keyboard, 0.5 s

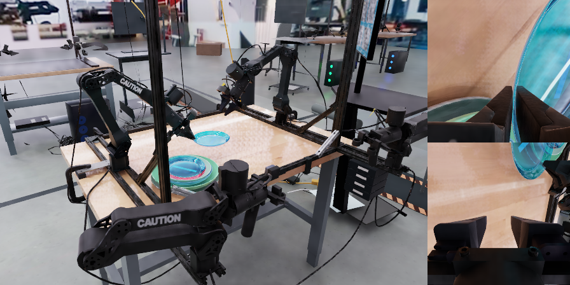R 50 454 1377, -53 76 -38, -62 -65 -44, 34. L -86 511 1197, 71 71 -3, 71 -71 -1, 3. Camera 611, 0 41 91, 100 0 0

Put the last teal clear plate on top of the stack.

L> a6 r16 s12 k1 e3 x3
